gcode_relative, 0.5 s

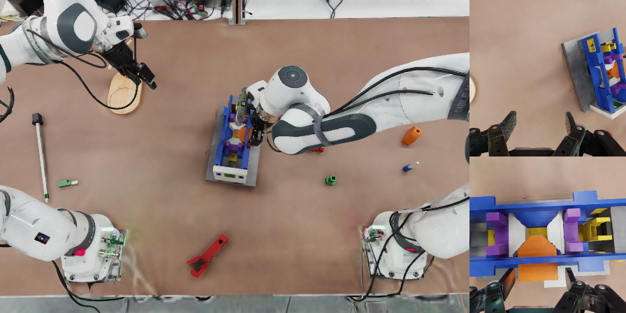R 333 -44 139, 4 22 -98, 99 -17 0, 69. L 443 308 269, -12 -33 -94, -45 -82 35, 70. Camera -86 22 1039, 34 0 -94, -1 -100 0

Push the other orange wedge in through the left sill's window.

T1 G91 G1 X8.7 Y-120.4 Z19.5 A-1.4 B5.7 C-17.7 S69.7
T2 G91 G1 X0.0 Y0.0 Z0.0 A0.0 B0.0 C0.0 S69.9
